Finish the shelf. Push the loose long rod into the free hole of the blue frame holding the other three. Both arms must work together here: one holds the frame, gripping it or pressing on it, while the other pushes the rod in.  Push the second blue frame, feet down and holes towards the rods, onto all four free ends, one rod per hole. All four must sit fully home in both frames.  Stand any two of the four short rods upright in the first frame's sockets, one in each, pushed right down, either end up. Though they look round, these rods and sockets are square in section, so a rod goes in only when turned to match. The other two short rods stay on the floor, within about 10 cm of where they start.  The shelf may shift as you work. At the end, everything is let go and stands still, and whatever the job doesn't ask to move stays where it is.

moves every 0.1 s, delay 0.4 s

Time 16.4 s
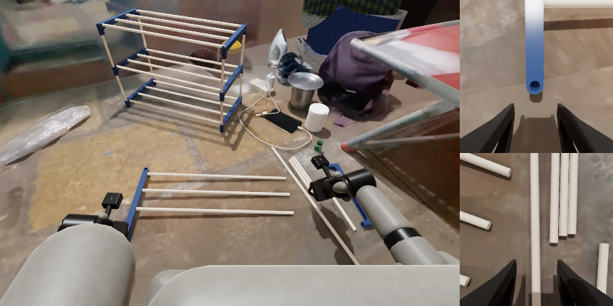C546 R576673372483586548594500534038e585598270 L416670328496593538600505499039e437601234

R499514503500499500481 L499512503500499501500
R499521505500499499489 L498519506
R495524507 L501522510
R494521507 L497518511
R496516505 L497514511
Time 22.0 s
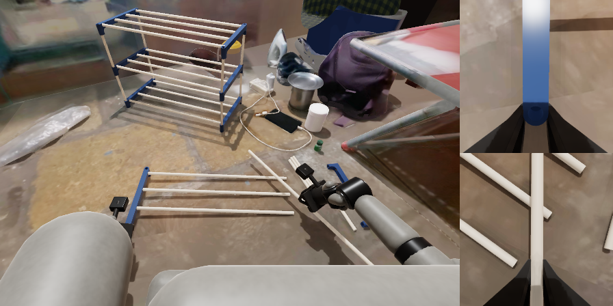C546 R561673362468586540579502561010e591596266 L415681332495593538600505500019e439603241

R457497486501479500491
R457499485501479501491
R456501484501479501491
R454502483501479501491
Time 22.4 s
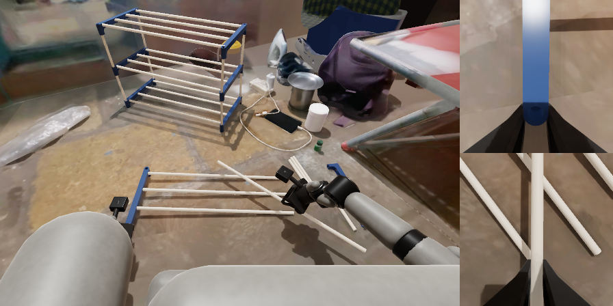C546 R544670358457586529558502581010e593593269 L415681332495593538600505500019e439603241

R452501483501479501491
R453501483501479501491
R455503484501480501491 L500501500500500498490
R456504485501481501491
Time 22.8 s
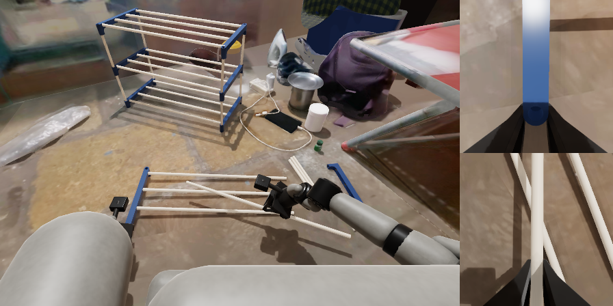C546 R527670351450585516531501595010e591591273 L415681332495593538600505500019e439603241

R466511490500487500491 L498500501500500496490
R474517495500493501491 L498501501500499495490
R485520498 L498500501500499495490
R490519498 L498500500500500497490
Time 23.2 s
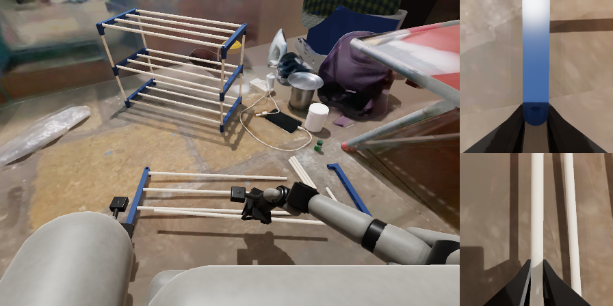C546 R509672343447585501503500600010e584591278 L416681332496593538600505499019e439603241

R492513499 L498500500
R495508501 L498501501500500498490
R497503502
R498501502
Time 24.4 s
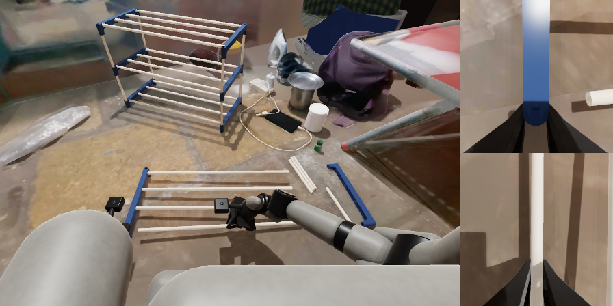C546 R498681341446584495493501600010e574594282 L415681332503593537600497499018e437601242

R495502500
R490502500
R486501501
R485501501
R485501500
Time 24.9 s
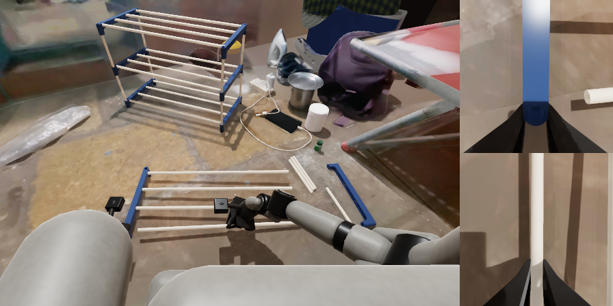C546 R498681341446584496493501600010e573595282 L415681332503593537600497499018e437601242

R489502499
R492502499
R495503500
R497504501
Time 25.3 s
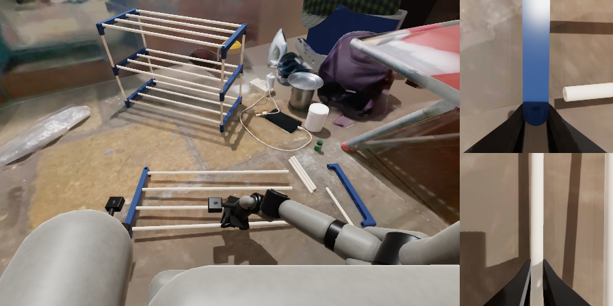C546 R493681342446584496493500600010e570595283 L415681332503593537600497499018e437601242

R498504503
R497503504
R498502505
R498502503
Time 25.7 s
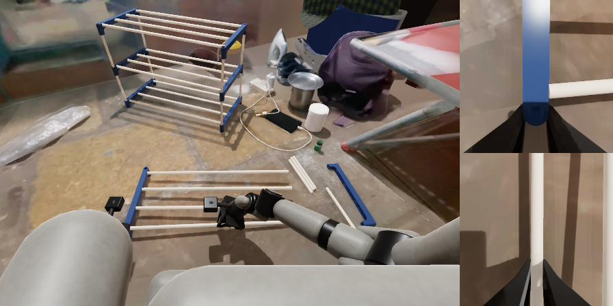C546 R490682342446584496493501600010e567595284 L415681332503593537600497499018e437601242

R498501502
R498500501
R499500500
hold
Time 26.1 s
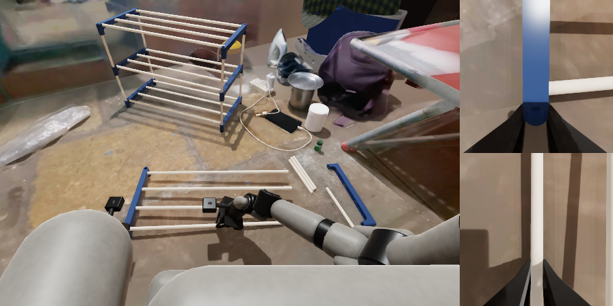C546 R489683343446584495493501600010e565595284 L415681332503593537600497499018e437601242

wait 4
R500501497500501499491 L501501499500500501490
R500500494500502499491 L501501499500499502490
R500500491501504500491 L502501499500500504490
R501502487500505501491 L504501500500500504490
R502503485499504500491 L503502499500500503490
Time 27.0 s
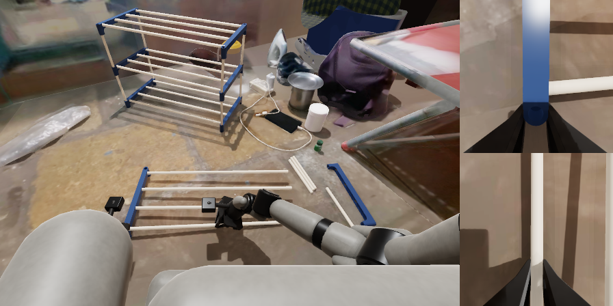C546 R489683343446584495493501600010e565596284 L415681332503593537600497499018e437601242

R502504487499503500491 L506504498499500502490
R501503491 L505503498
R501503493 L505503499
R500502496 L504502499
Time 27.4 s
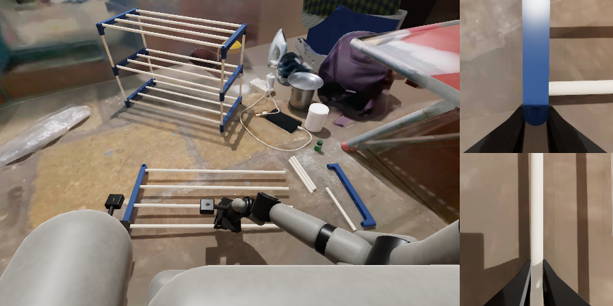C546 R488682340446584500498499600010e567597282 L413680334498592539600502500018e438602242

R499502497 L504502499
R499502496 L504503499
R499502497 L504503499
R499502497 L504503498
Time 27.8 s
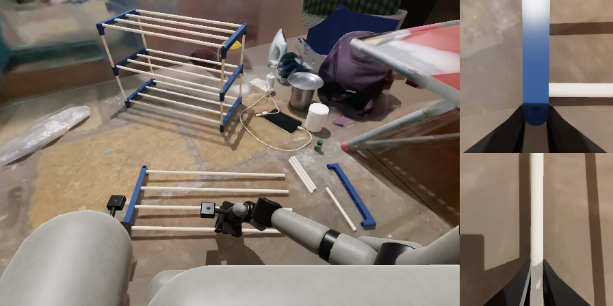C546 R489682338446584501500499600010e568598280 L414680333496592538600504501018e438602242

R499502497 L504503498
R499502497 L504502499
R500502497 L504502499
R500502497 L504502499
R500502498 L504502499
R500502498 L504502499
R500502498 L504502500
R500502498 L503502500
R500502498 L502502499
R500502499 L501502499
hold
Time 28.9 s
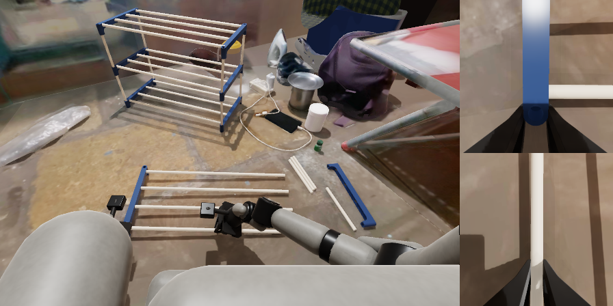C546 R488682338446584501500499600010e568598279 L414680333496592538600504500018e438602242

hold
L501502499
L501502499
hold
R500501500500500500533 L501501500500500500540
R500501500500500500533 L501501501500500500540
R500501500500500500527 L500501500500500500534
R500501500500500500507 L500502498500500501513
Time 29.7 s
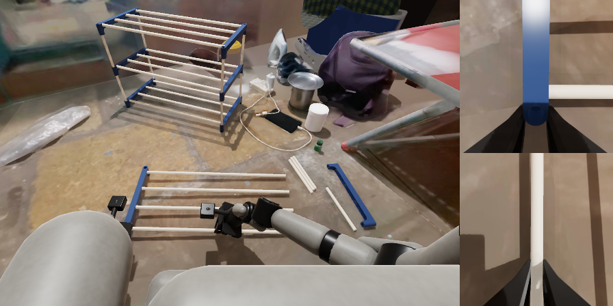C546 R488682337446584500500500600010e568598279 L415681333496593538600504500018e438602242

L500502498
L499502499
L498503498
R506488500 L499490494
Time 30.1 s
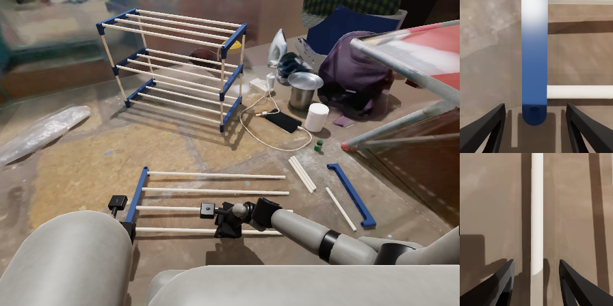C546 R488682337446584500500500600041e568598279 L415680333497592538600504500056e439602242

R512475500 L499475490
R529463502500503499500 L499455487500500499500
R544458506500505498500 L501444484
R562476508500512497500 L520453497501504490500
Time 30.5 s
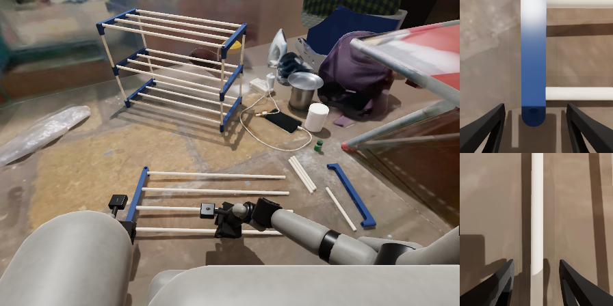C546 R488681337446584500500500600042e570597279 L416679333497592539600504500057e438602241

R573497511499519497500 L536468509501507482500
R580510511498524496500 L543476517501507477500
R577512504497523497500 L544473524503507476500
R572507506498522498500 L543470530505507476500
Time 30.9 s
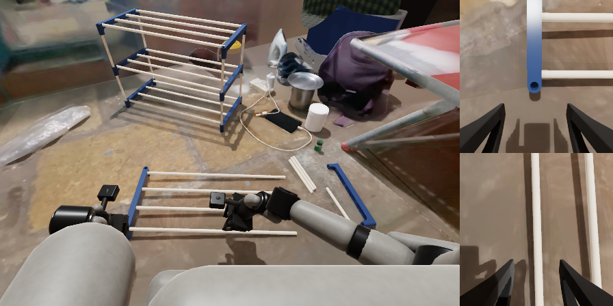C546 R498666338444583503506500600042e583593276 L418660330499592540600501499057e437601235

R574506509499523498500 L545474526504507475500
R574507508499523498500 L548476524503507475500
R573508506498522498500 L548475525503507475500e495496526
R572507506498522498500 L548473527503508475500e495494528
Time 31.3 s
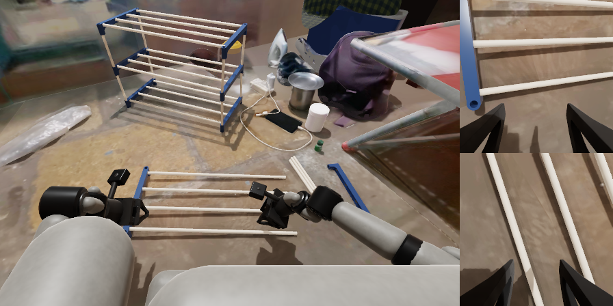C546 R528666343450585518536501593042e596590267 L436649337532585541595470488057e434600240

R572505508499523498500 L544474527504508476500
R573506508498523498500 L543472528504507476500
R573508506498523498500 L546472528504507475500
R573507508498523498500 L547471528504507475500
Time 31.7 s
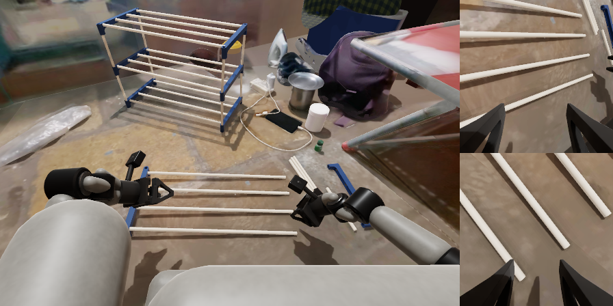C546 R557668348459585532564502577042e602589258 L456639346565566539576439477057e434599249

R572506509499523498500 L546470528505507475500
R565504510499521499500 L543472526505506476500
R559502510499520499500 L540474525504506478500
R549499511500516499500 L532479520503505482500e511493527
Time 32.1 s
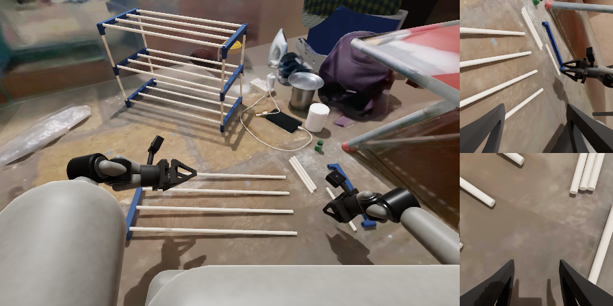C546 R586669352473587542585501552042e604589254 L475629356586539533549419467057e436598261

R540498512501513500500 L526482517503504485500
R525499509501509500500 L514488512502502490500
R515498507501506500500 L509493508501501494500
R506497505 L504497504
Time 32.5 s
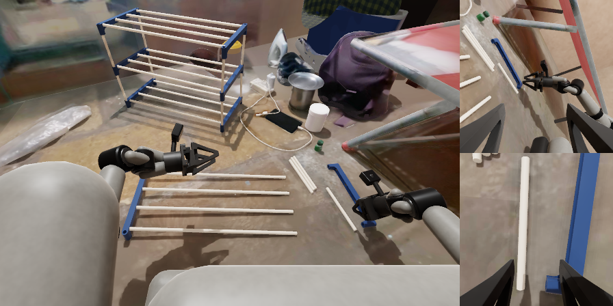C546 R612671354488589545597500526042e603590256 L492620366596508526518410460057e441596272

R505497504 L501500502
R503498503 L499502501
R503499502 L499501501
R502499503
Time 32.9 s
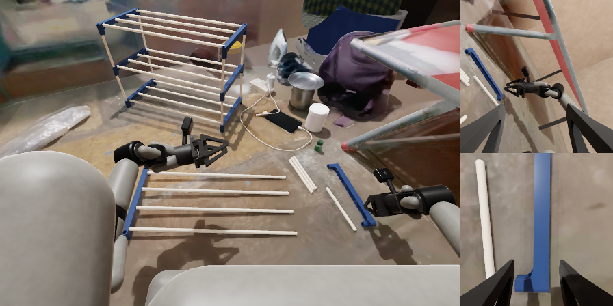C546 R621672356493589546599500515042e602590260 L498615369597495522505410457057e444595278

R502499502
R502499502
R502498503
R502498503
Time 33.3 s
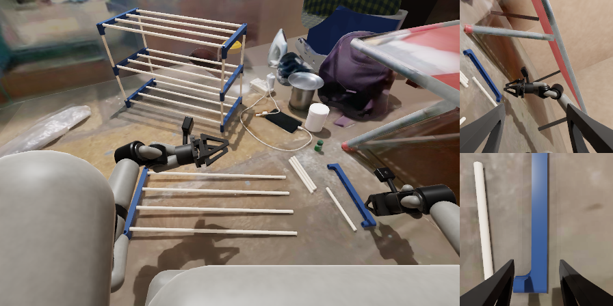C546 R622671356493588546599500515042e602590260 L498615370597494523504410457057e444594278

R502498503
R502498503
R502498503 L499502500
R502499502
R502499502
R502499502
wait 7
R500509500
R500516501
R500525502
R496531503
R495528503
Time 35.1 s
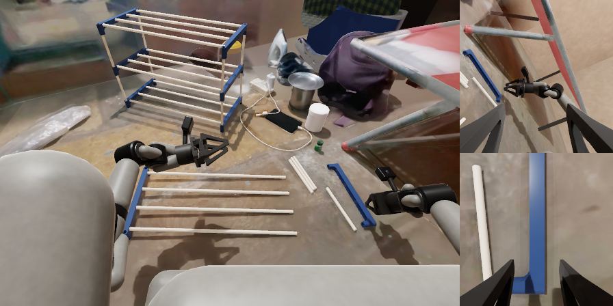C546 R622671357493588547599500514042e601590261 L498615370597494523504410457057e444594278

R494522503
R494513504
R495508503
R495504502
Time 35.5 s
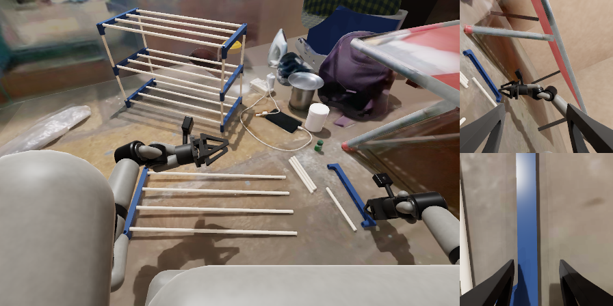C546 R624681356495588546599499512042e598591266 L498615370597494523504410457057e444594278

R496503501
R496502500
R496502500
R496502500
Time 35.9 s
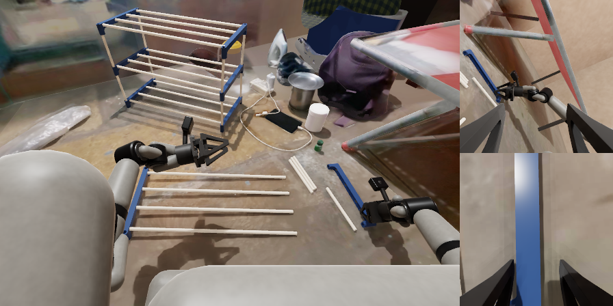C546 R624685357495588547599499512042e595592270 L498615370597494523504410457057e444594278

R497502499
R496502500
R496502499
R496502500
R497502499
R497503499
R496503499
R496502499
R494502500501499501460 L500501500500500500488
R492502499500499501460 L500501500500500500488
R493503498500499500473 L500501500500500500493
R496503497500499500481
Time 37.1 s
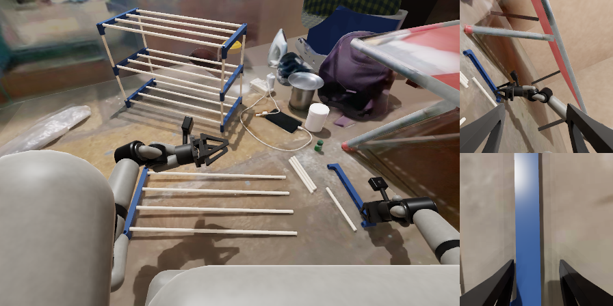C546 R624685357495588547599499512042e595592270 L498615370597494523504410457057e444594278

R497503497499499500481
R497504497499500501481
R496490497 L502501500
R497475498 L504501501
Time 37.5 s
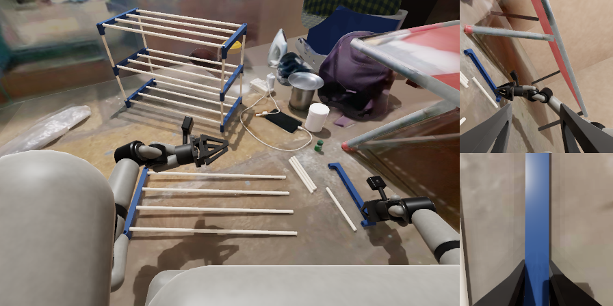C546 R622685358494588548599499513020e595592269 L498615370597494523504410457044e444594278

R494458497501498503490 L507501502
R494449495501498505490 L510500503
R476460490501496513490 L511499503
R458477485501494520490 L511499503
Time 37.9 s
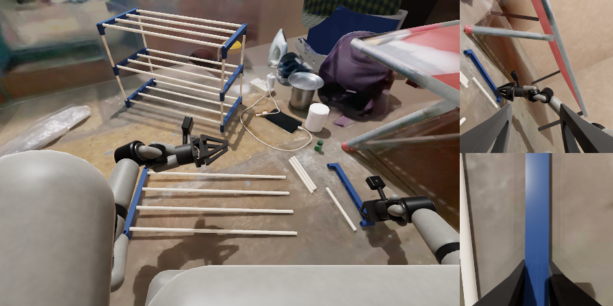C546 R620683358493588547599501513020e596592267 L498615370597494523504410457044e444594278

R447488480500493525490 L511500503
R445490479499493526490 L512500503
R447484484501494525490 L511500504
R449480486502494525490 L510501504
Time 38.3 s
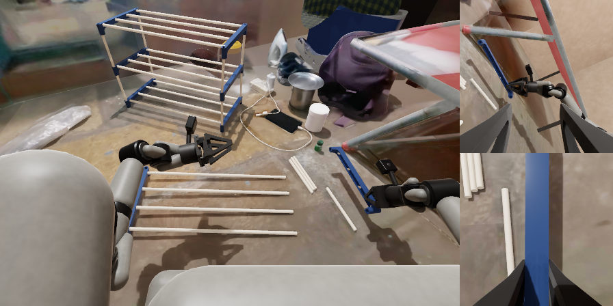C546 R614663358481584551598513516020e602590257 L501614371597493522504410457044e446595279

R447481486502494526490 L510501503
R446484484502494526490 L511501503
R445483484502494526490 L511501503
R446480486502494526490 L511501503
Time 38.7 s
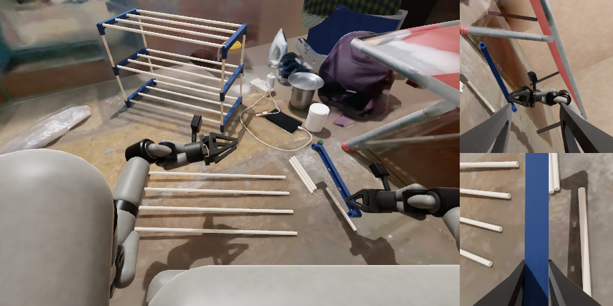C546 R593656352449570549586545525020e602592250 L505614371597493522503410457044e448595280

R446479487503494526490 L510501503
R445479486503493527490 L510501504
R443480485502493527490 L510501504
R446479486502494527490 L511500504
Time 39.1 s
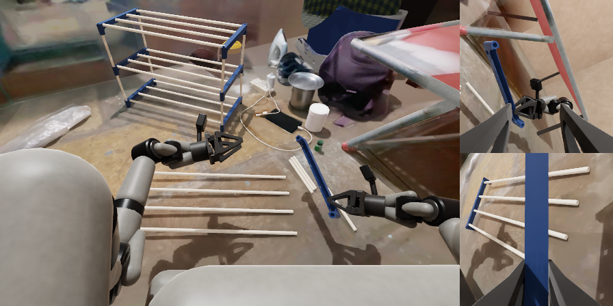C546 R573649347424546546563571532020e599595245 L509614372597493522503410457044e450595281

R451479488503495525490 L510500503
R455481489503495523490 L509501503
R464485491502496519490 L507501503
R470487492502497516490 L507501502
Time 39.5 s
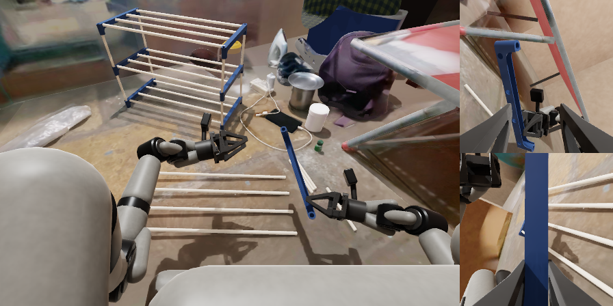C546 R552640342409515540532587539020e594600243 L512614373597493522503410457044e452596282

R481490495502498511490 L505501502
R487494496501498508490 L504501501
R494497497500499504490 L502501501
R496498498 L502501501
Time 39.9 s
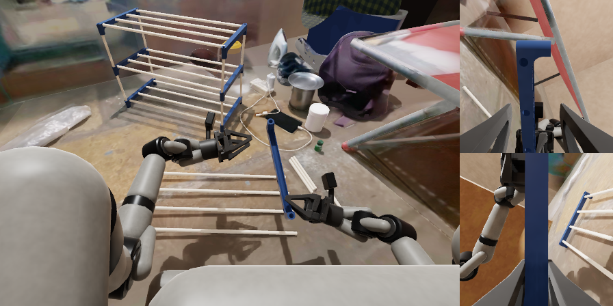C546 R536634338407488534504590543020e588603243 L515613374597493522503410457044e453596283

R497499498 L502501501
R498499498 L502501501
R498499498 L501501500
R497499499 L501502500
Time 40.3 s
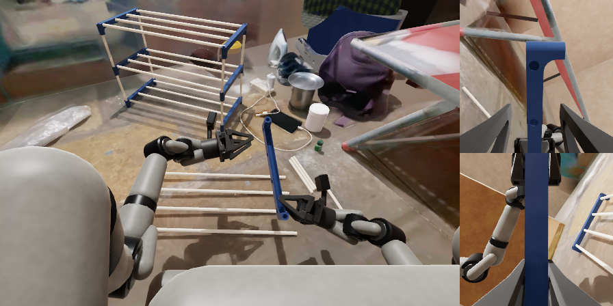C546 R532632337407481533496590543020e585605243 L516613374597493522503410457044e454596283

R497499499 L501502500
R498499498 L501502501
R498499498 L501502500
R498499498 L501502500
R498499498 L501502500
R498499498 L501502501
R498499499 L501502501
R498500499 L501502500
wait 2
L501502500
L501502500
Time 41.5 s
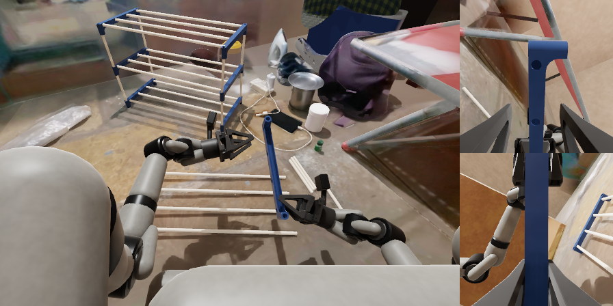C546 R532632337408480532496590543020e585605243 L516614375597493522504410457044e454596283

L501502500
hold
L507500502499500501500
L513499503
L521497504500499500500
L525497506
L523498505
L519500504
L510499504
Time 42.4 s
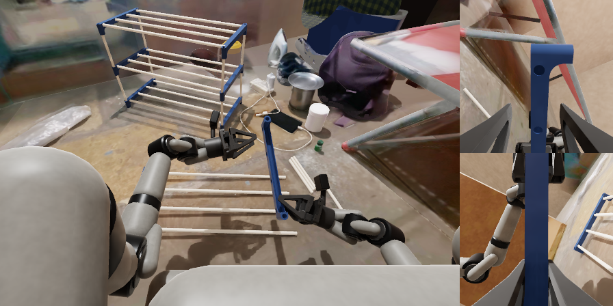C546 R532632337408480532495590543020e585605243 L519613376597495523505410458044e456596284

L507499503
L503500502
hold
hold
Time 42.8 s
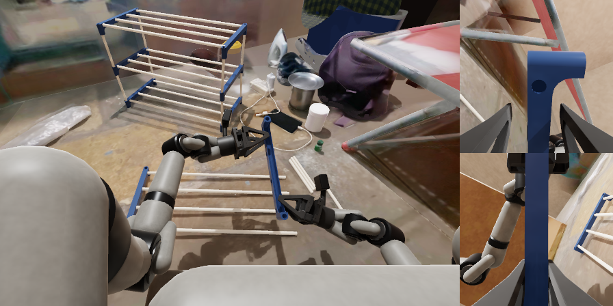C546 R532632337408480532495590543020e585605243 L527613377597494524505409458044e461596286

hold
L500501501500500501460
L500501501500500501460
L500500500500500500470
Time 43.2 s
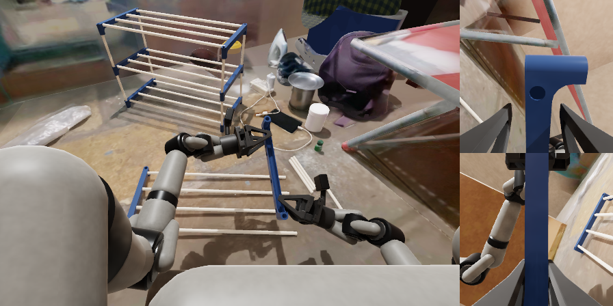C546 R532632337408480532495590543020e585605243 L529613377597494524505409458044e462596286

L500501500499500500481
L500501500499500500481
L500501500500500500481
hold
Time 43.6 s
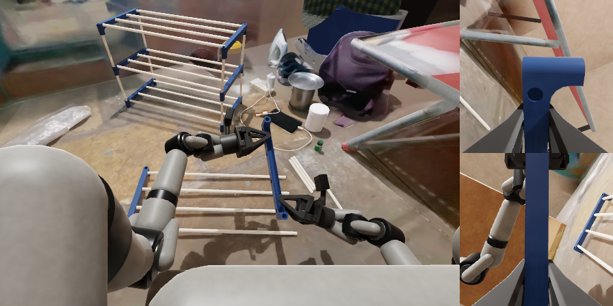C546 R532632337408480532495590543020e585605243 L529612378597495524506410458019e462596287

hold
R500500500500500500527
R500500500500500500527
R500501500500500500523
R501504500500501499505
R501505500
R501505500
R502505501
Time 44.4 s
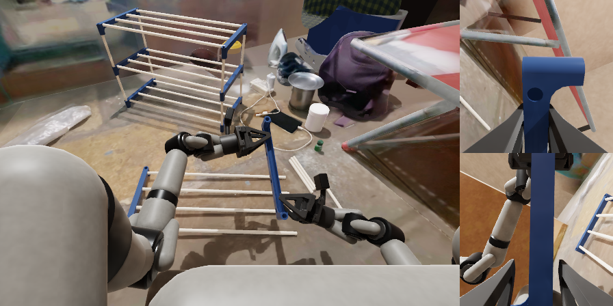C546 R531631337408479532494590544042e585605243 L529612378597495524506410458019e462596287

R506506499
R511507498
R518509495
R526511494
R528513492 L502500496504502502490
R527513492 L504500492508505503490
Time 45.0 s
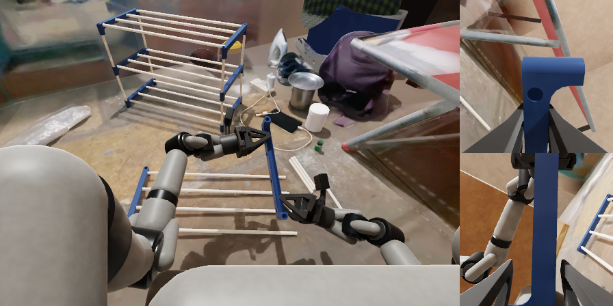C546 R531630336408477531493589545044e586604243 L529613378597495524506410458019e462596287

R526512493 L507499485514510506490
R526511494498501498500 L506497483519512509490
R524509496497501496500 L507496481521513509490
R523507497497502495500 L507496481521513509490
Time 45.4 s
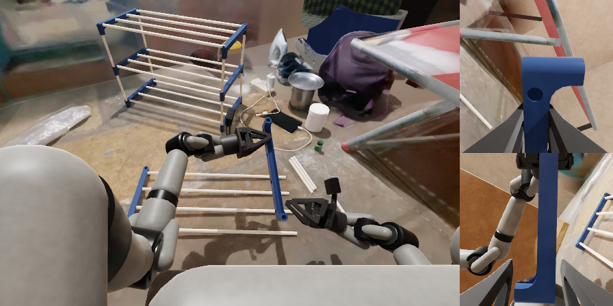C546 R540632334408477531493589545044e589603241 L530613377598496522506411455019e461595287

R521505498496502495500 L507499480520513510490
R519505498495501494500 L507498481520513509490
R517503501495501493500 L507497481521513509490
R517501504495501491500 L507498481521513509490
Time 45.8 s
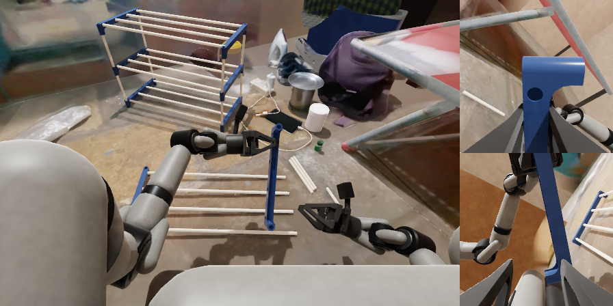C546 R548633332407480532495590544044e592600240 L534612369600504505506425434019e456593287

R515500505495501490500 L507498480520514509490
R514500506494502490500 L507498480520514509490
R514499506494502490500 L507499481520513509490
R515499506494502490500 L507501481520513509490
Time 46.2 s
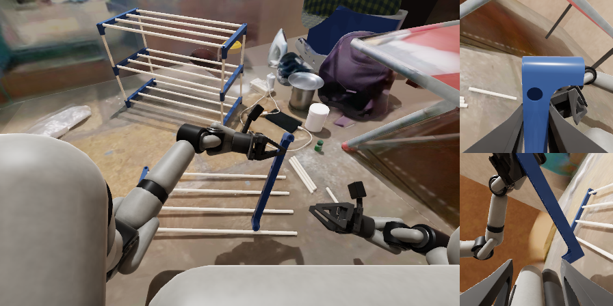C546 R555633331407487533501592539044e595598239 L538612362598518490501448415019e450590288

R515499506495501490500 L507506480520514509490
R515498506495501490500 L507508480520514509490
R515497507495502490500 L507511480520513509490
R516498507495502490500 L508513481520513509490
